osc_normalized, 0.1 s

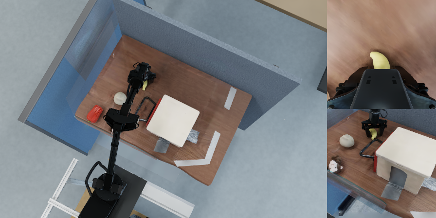R 419 109 13, 0 0 -100, 72 -69 0, 40. Camera 67 -189 1522, 19 11 -98, 50 -87 0

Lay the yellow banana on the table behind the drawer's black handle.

[0.003, -0.001, 0.014, 0.000, 0.000, 0.000, -0.63]
